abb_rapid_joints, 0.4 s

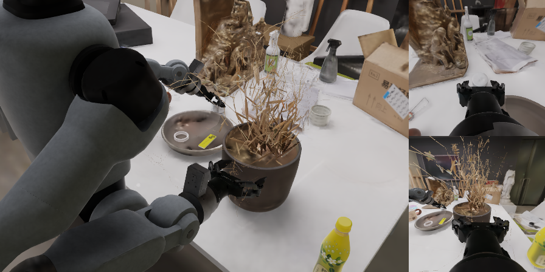R joints -131 75 36 135 10 6 -3, 311 -222 212, 96 14 -22, 15 -99 0, 102. L joints 31 -49 24 -75 -74 26 -28, 690 264 42, 73 -2 -69, -4 -100 -1, 85. Camera -234 -636 806, 55 59 -59, 73 -68 0
T_ROB_R: MoveAbsJ [-130.7,74.9,36.0,134.7,10.5,6.3,-2.9], vmax, fine, tool0;
T_ROB_R: g_MoveTo 101.8;
T_ROB_L: MoveAbsJ [31.2,-48.7,24.1,-74.8,-74.0,26.5,-28.3], vmax, fine, tool0;
T_ROB_L: g_MoveTo 84.5;

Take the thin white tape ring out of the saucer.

T_ROB_L: MoveAbsJ [30.1,-43.0,23.2,-85.0,-80.2,30.3,-33.4], vmax, fine, tool0;
T_ROB_L: g_MoveTo 85.2;
